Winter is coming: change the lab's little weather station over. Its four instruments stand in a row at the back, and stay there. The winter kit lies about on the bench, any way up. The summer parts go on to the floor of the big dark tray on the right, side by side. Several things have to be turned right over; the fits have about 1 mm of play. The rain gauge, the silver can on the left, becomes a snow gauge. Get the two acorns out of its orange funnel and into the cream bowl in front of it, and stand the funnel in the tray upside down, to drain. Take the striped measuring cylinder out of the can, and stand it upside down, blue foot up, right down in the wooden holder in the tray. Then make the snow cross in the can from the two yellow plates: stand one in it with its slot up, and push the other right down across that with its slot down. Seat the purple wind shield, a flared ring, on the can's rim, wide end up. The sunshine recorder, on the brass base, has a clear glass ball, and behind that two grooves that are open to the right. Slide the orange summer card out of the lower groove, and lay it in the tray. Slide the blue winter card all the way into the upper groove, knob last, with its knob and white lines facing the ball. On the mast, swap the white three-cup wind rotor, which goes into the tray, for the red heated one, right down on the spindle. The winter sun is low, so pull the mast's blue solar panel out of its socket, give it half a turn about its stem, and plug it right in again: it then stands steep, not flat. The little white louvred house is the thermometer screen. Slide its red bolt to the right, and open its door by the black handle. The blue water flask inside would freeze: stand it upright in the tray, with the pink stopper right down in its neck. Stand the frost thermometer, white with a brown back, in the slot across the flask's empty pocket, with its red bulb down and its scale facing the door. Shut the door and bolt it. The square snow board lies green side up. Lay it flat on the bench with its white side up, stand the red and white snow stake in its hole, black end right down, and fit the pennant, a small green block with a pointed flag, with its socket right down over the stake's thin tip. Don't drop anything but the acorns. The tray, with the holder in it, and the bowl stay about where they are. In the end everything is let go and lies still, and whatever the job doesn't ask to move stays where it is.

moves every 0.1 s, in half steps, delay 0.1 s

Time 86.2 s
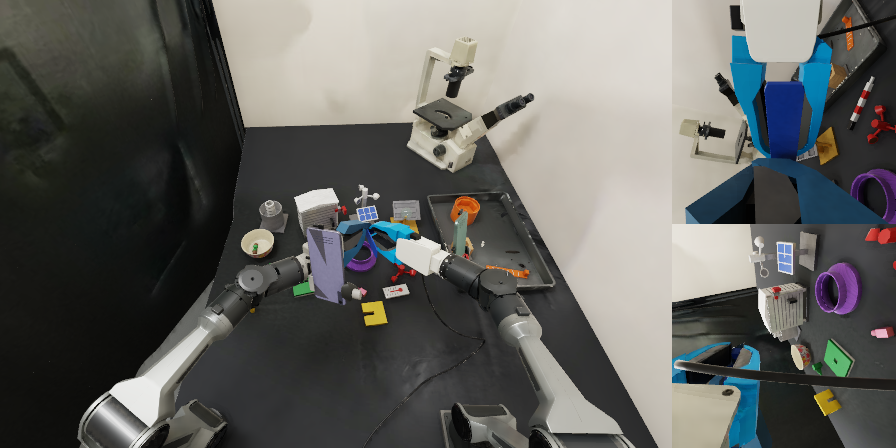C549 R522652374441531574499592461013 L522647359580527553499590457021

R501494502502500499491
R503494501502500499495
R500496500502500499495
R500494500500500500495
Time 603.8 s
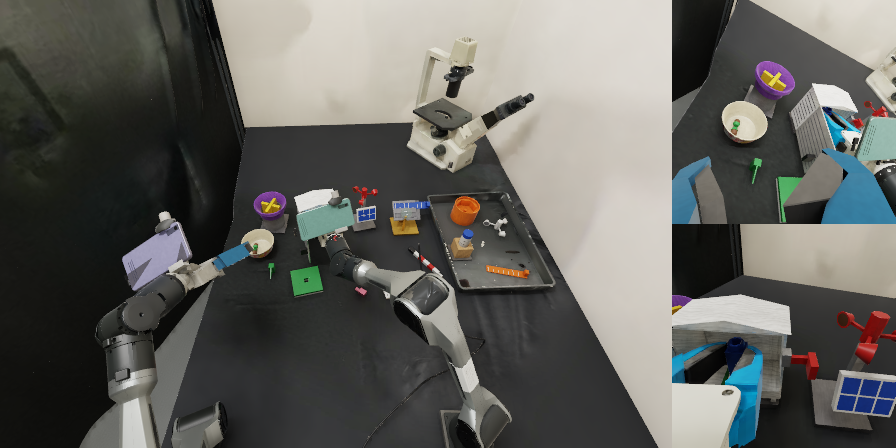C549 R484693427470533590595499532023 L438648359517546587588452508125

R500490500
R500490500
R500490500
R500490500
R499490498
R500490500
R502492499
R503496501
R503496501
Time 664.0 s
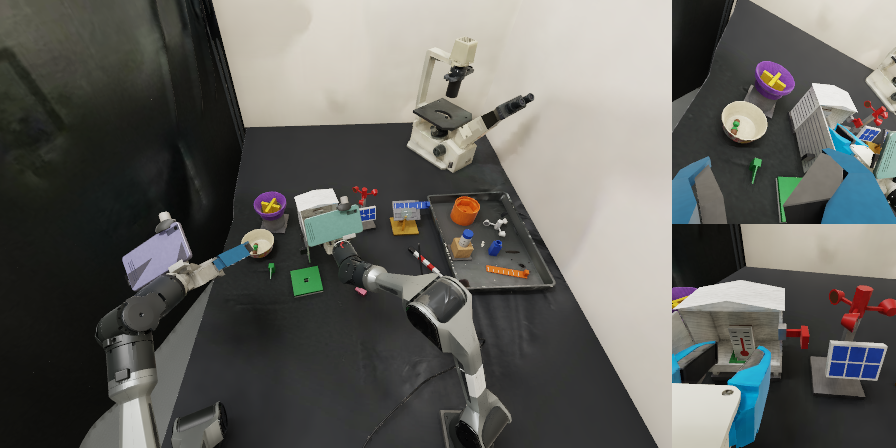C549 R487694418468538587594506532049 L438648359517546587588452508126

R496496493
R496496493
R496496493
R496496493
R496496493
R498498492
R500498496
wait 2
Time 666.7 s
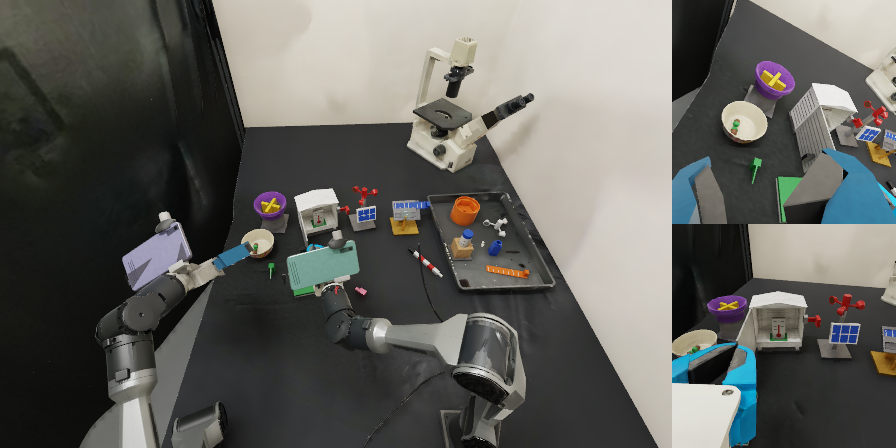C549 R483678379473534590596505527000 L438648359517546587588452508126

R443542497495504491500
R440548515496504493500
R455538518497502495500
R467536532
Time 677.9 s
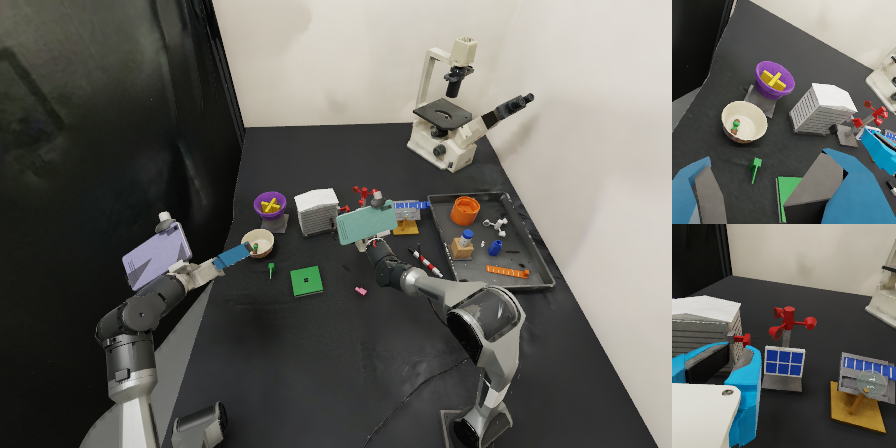C549 R510683415471534589595499531019 L438648359517546587587452508126

R495508523
R497510520498500501500
R499510519
R498510517
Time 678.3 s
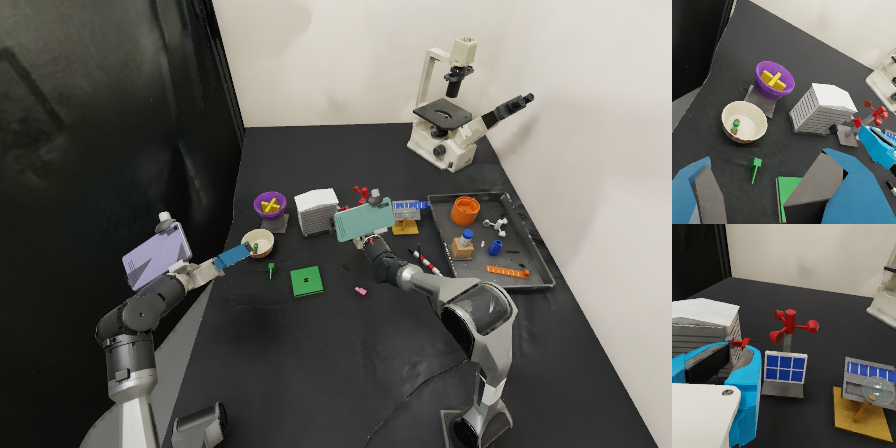C549 R509683418471534590595500531019 L438648359517546587587452508126

R497512515
R494512515
R497512511
R497512511
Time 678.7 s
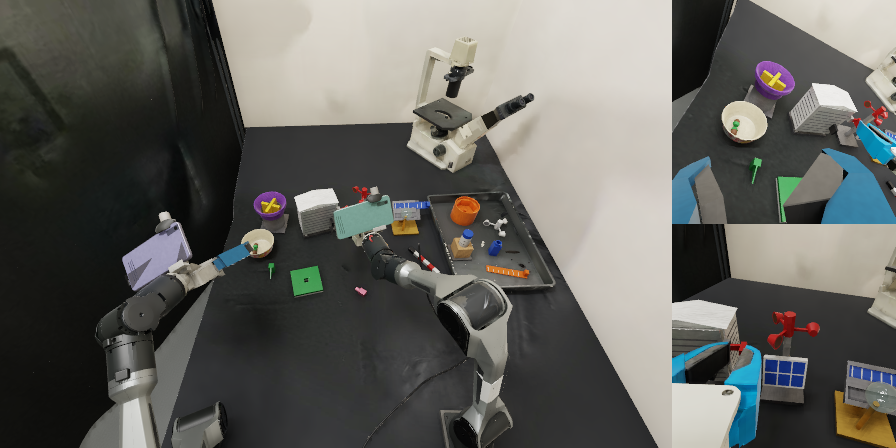C549 R509684421471533590595500531019 L438648359517546587587452508126

R500512512
R498510508
R500508504
R501508502
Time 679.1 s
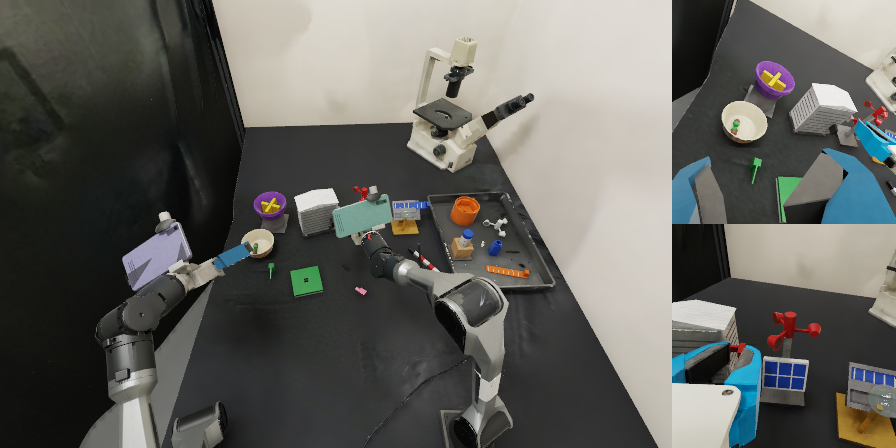C549 R508685422471533590595500531019 L438648359517546587587452508126

R501508502
R501508502
R501508502
R501508502
R501508502
R501506502
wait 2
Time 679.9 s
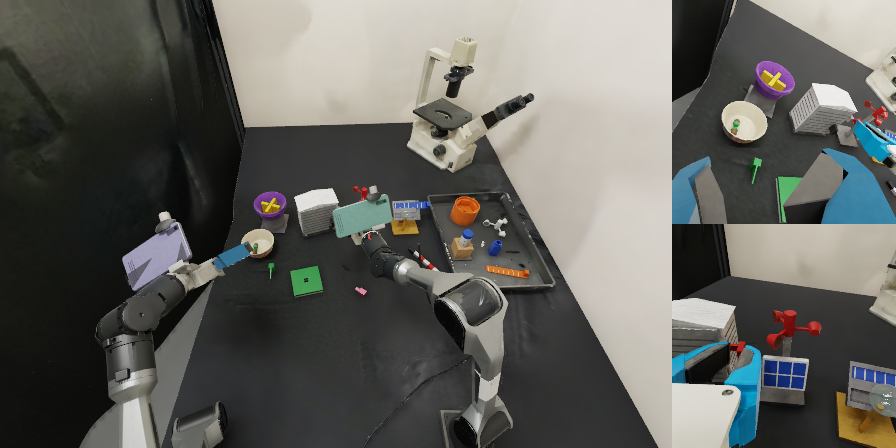C549 R508685422471534589595500531019 L438648359517546587587452508126

hold
R494502497
R485502494
R485502494
R485502494
R480500493
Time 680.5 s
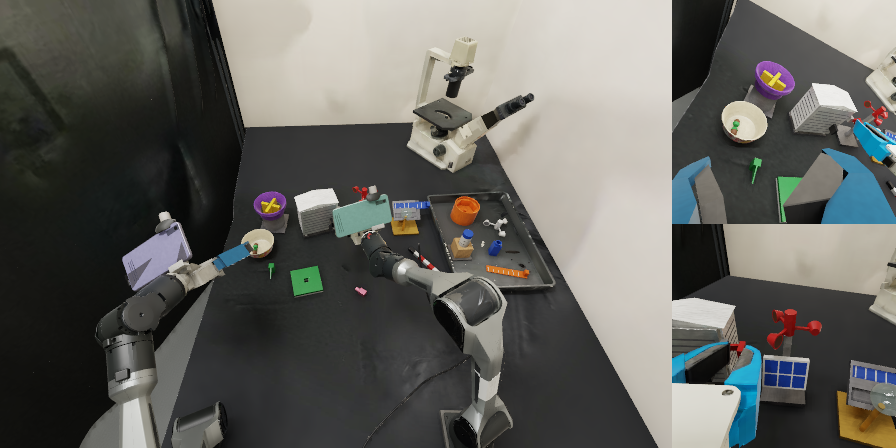C549 R508686422471534589595501530019 L438648359517546587587452508126

R480500493
R477498492
R475498491
R475500491
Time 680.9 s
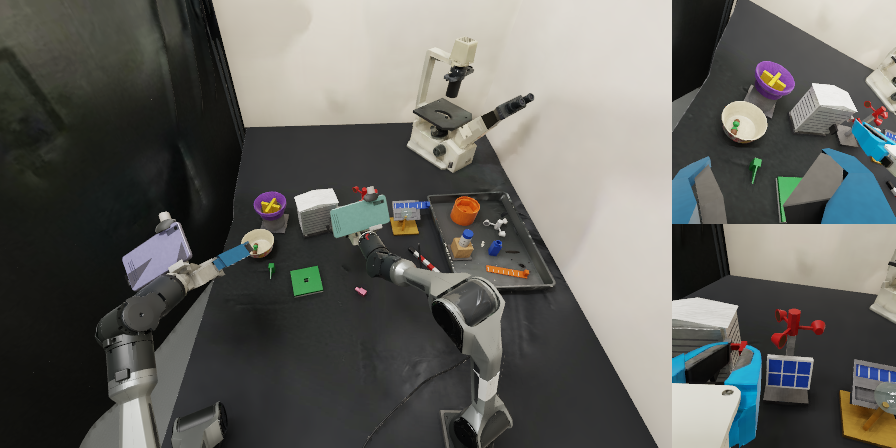C549 R506686422472535589595501530019 L438648359517546587587452508126

R480498493
R484498493
R487500493
R488500495
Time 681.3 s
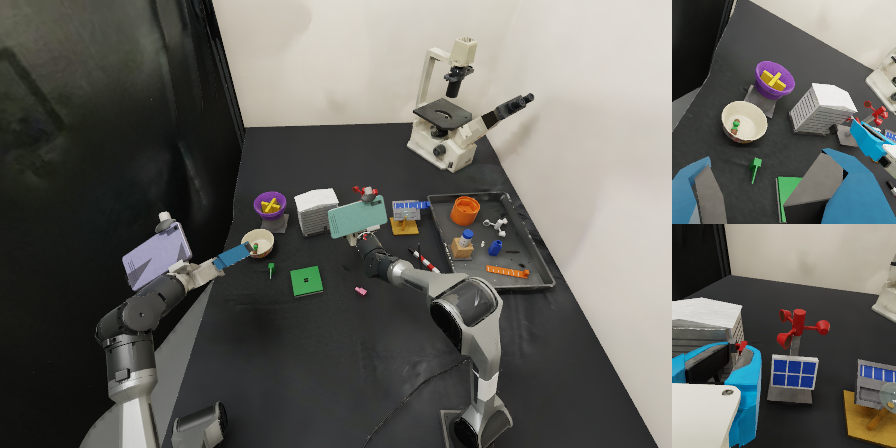C549 R505686422472535589595501530019 L438648359517546587587452508126

R488498495
R487498493
R487500493
R488498495
R488498495
R488498495
R488498495
R487500493
R488500495
R491498496
R492498498
R492498498
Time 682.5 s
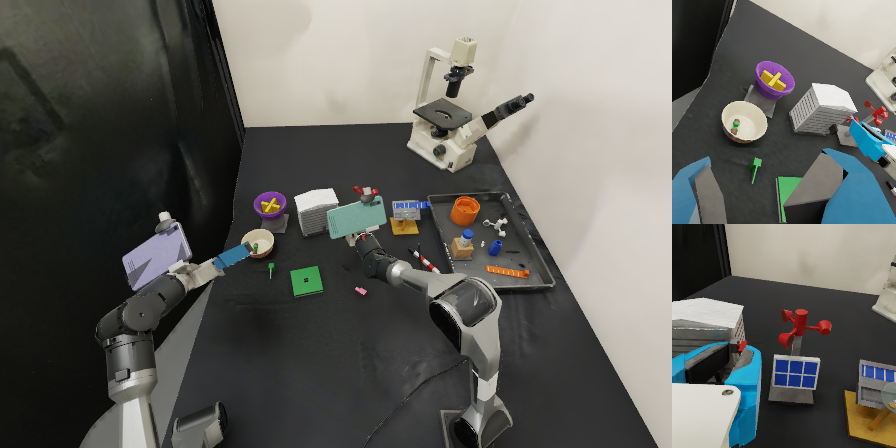C549 R505686421472534590595501530019 L438648359517546587587452508126

R491498496
R494500497
R492500498
R491500496
R491500496
R491500496
R491500496
R488500495
R485500494
R485500494
R487500493
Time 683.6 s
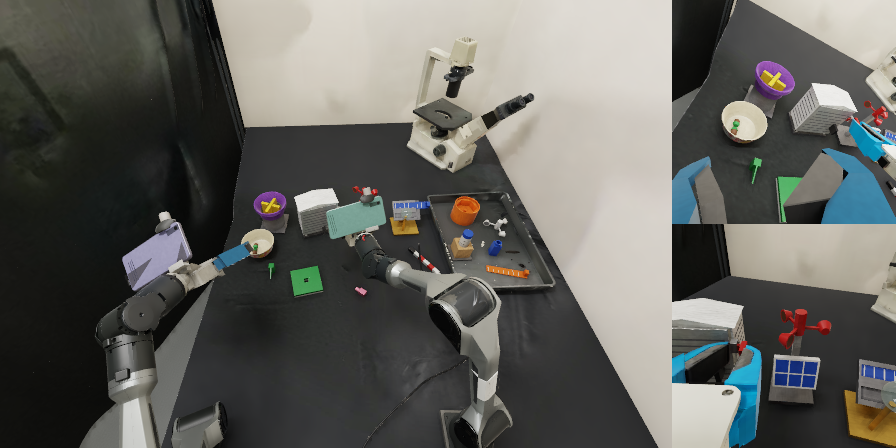C549 R505686421472534590596501529019 L438648359517546587587452508126

R488500495
R488500495
R488500495
R488500495
R488500495
R488500495
R488500495
R488500495
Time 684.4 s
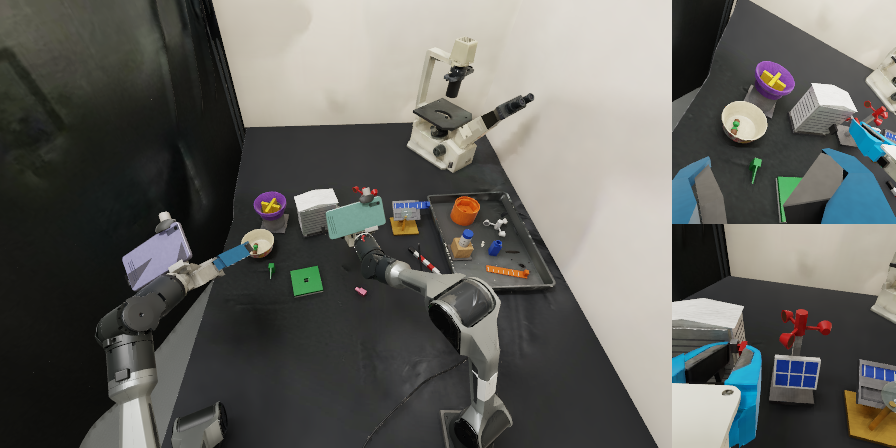C549 R504686421472534590596500529019 L438648359517546587587452508126

R491502496
R494504497
R496504497
R496504497
R496504497
R496504497
R496504497
R496504497
R496502497
R496504497
R496504497
R496502497
R502502495
R507500492498502501500
R509498483
R512496477
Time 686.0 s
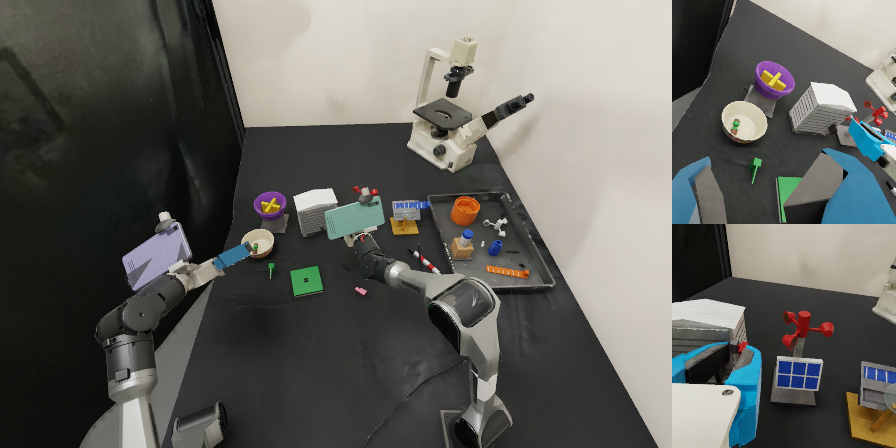C549 R504685421472534590596500530019 L438648359517546587587452508126

R514492476500504500500
R516490484
R520490487
R523488487
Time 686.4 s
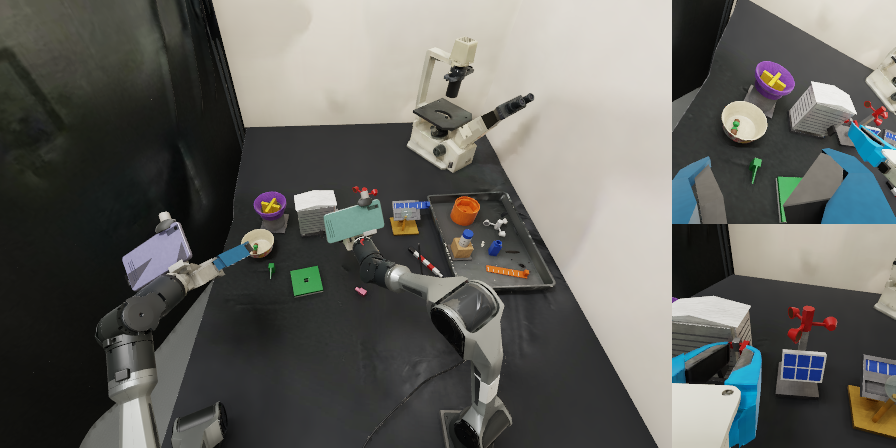C549 R503686417472535589595501530019 L438648359517546587587452508126

R526486485
R527484487
R526486493
R530486501503506501500
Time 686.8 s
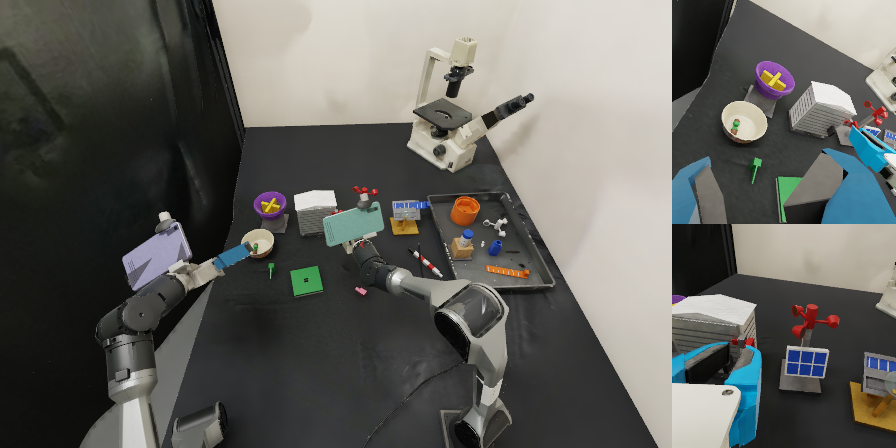C549 R502685414470535589595501531019 L438648359517546587587452508126

R533488507503508501500
R534490508503508501500
R534490508503508501500
R534490508503508501500
R534490508502508499500
R534490508502508499500
R534490508503508501500
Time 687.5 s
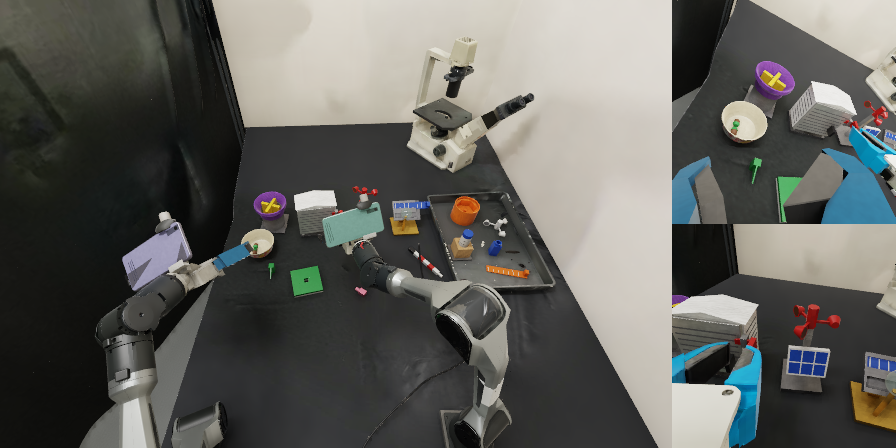C549 R502685413470535589595501532019 L438648359517546587587452508126

R533488509503508501500
R532488508503508501500
R533488509503508501500
R533488509503508501500
R533488509503508501500
R533488509503508501500
R533488509503508501500
R532488508503508501500
R527490508503506501500
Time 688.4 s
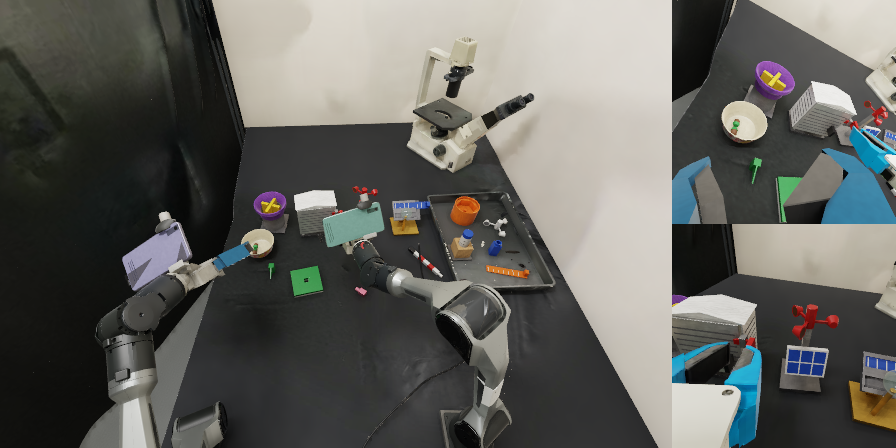C549 R502684413471535589595501531019 L438648359517546587587452508126

R522494506
R520496507
R520494507
R520494507
R520494507
R520494507
R518494508
R520494507
R520494507
R520494507
R518492508
R518492508
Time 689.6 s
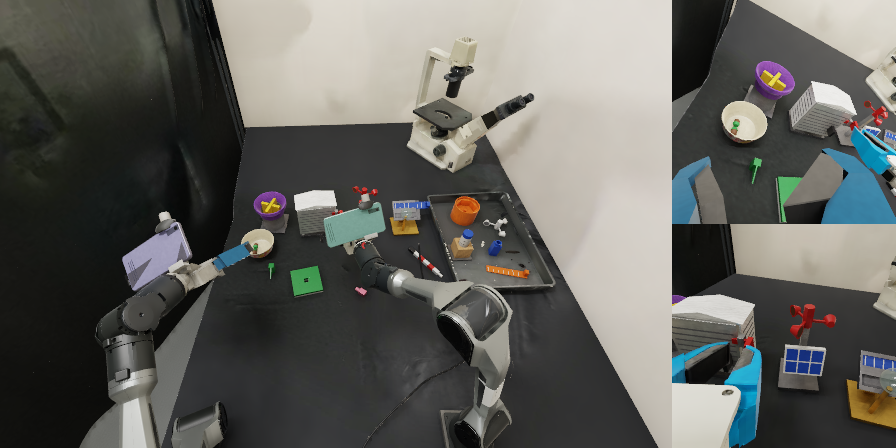C549 R503684413471535589595500530019 L438648359517546587587452508126

R516494507
R513494507
R512496505
R512496505
R523494487499502498500
R532494471495500496500
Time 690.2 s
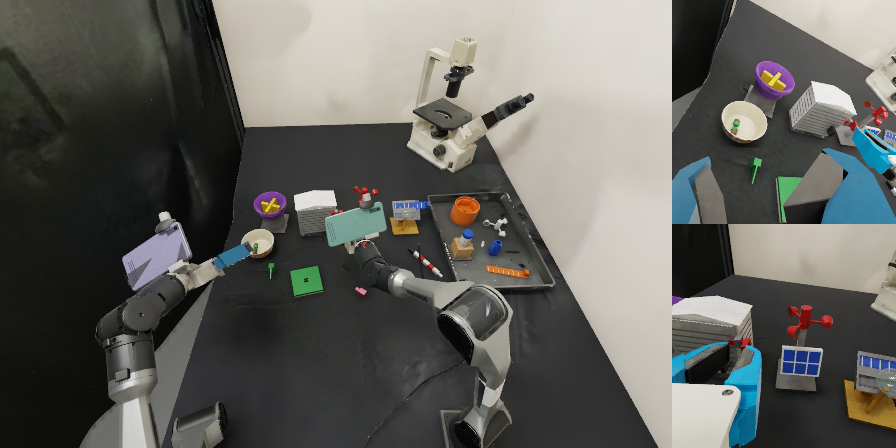C549 R504684414472535589595500530019 L438648359517546587587452508126

R544506451490496490500
R547522437482492485500
R541530445481492486500
R536538441477488483522
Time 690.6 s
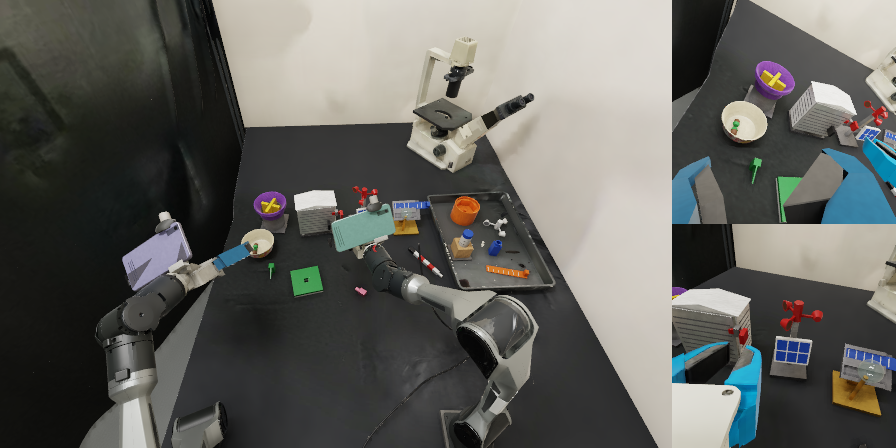C549 R509683407471539588595498532019 L438648359517546587587452508126

R537542434474484482522
R531540437478484485511
R529542433476480486500
R528544427476478486500
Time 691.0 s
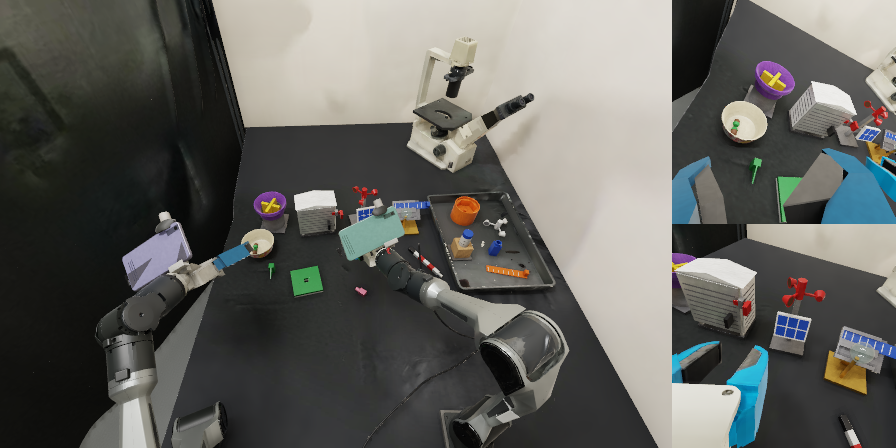C549 R515687396468552579591493541040 L438648359517546587587452508126

R526538431479478487500
R526540426479476487500
R528540423479474487500
R527540425480474488500
